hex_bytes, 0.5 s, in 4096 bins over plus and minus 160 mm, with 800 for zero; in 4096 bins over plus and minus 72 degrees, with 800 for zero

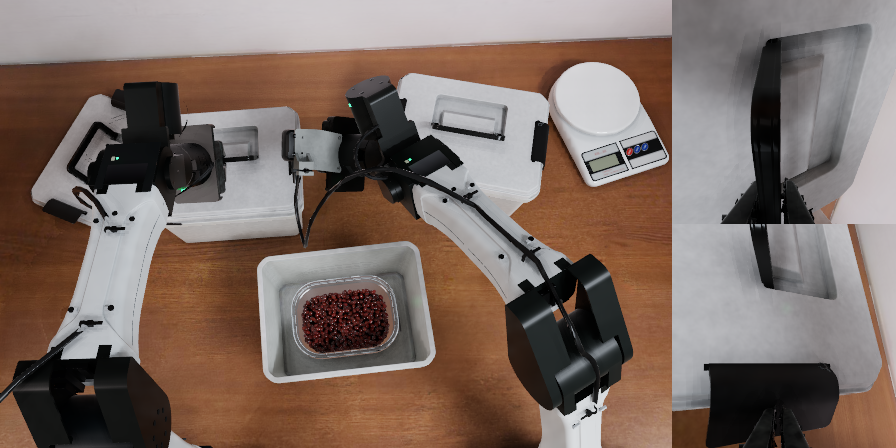R -72 754 378, -71 61 34, 5 -44 90, 0. L -201 739 363, 18 86 48, -5 -48 87, 7. Camera 913, -4 94 33, 100 4 0

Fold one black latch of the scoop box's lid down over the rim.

8047FB8107FB7F97FEFFF806806803800800800FFF
